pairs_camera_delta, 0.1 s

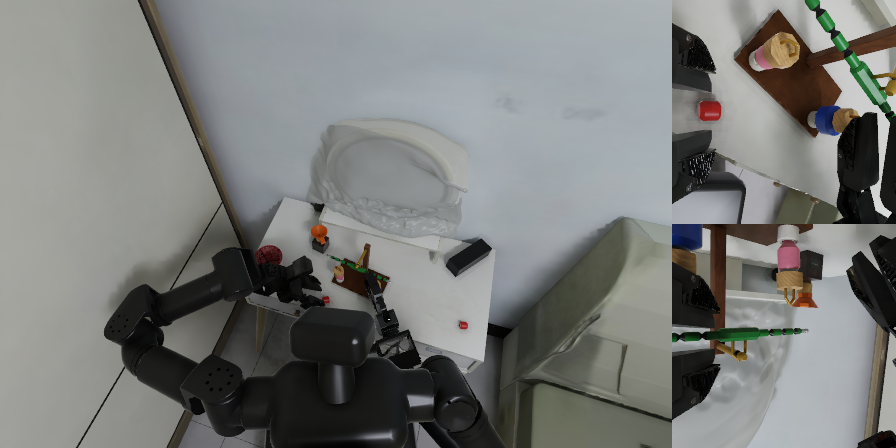R 98 163 1148, -33 -84 44, -4 -45 -89, 19. L -50 224 1209, 64 32 70, 21 80 -56, 35. Camera 1175, -2 -57 -82

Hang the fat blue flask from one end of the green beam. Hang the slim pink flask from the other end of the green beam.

R: position x=+14 y=+11 z=-11 rotation rx=-2.5 ry=-6.5 rz=-5.8 grip=+1 | L: position x=+0 y=+0 z=+0 grip=+1
